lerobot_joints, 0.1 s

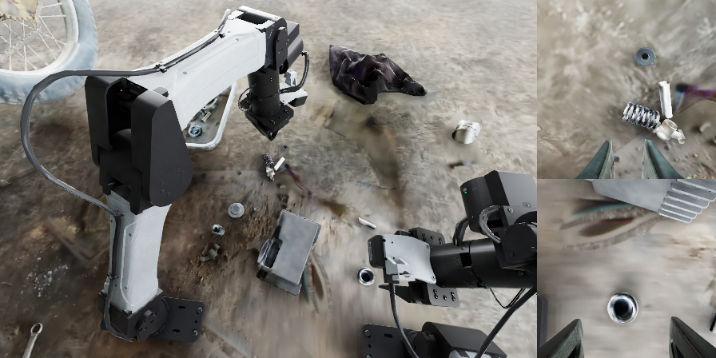R joints -2 56 39 -74 -30 -94, 123 -172 110, 0 50 -87, 100 3 2, 54. L joints -25 132 121 -78 0 15, 409 64 94, 1 0 -100, -64 -77 -1, 21. Camera 52 -2 562, 44 10 -89, 11 -99 -5
{"right_j1.pos": -1.6, "right_j2.pos": 56.4, "right_j3.pos": 38.8, "right_j4.pos": -73.6, "right_j5.pos": -30.1, "right_j6.pos": -93.9, "right_grip.pos": 55, "left_j1.pos": -25.1, "left_j2.pos": 131.7, "left_j3.pos": 120.7, "left_j4.pos": -78.3, "left_j5.pos": -0.3, "left_j6.pos": 14.5, "left_grip.pos": 21}

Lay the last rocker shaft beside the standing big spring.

{"right_j1.pos": -1.6, "right_j2.pos": 56.4, "right_j3.pos": 38.8, "right_j4.pos": -73.6, "right_j5.pos": -30.1, "right_j6.pos": -93.9, "right_grip.pos": 55, "left_j1.pos": -28.4, "left_j2.pos": 130.3, "left_j3.pos": 116.4, "left_j4.pos": -75.3, "left_j5.pos": -0.4, "left_j6.pos": 5.4, "left_grip.pos": 21}
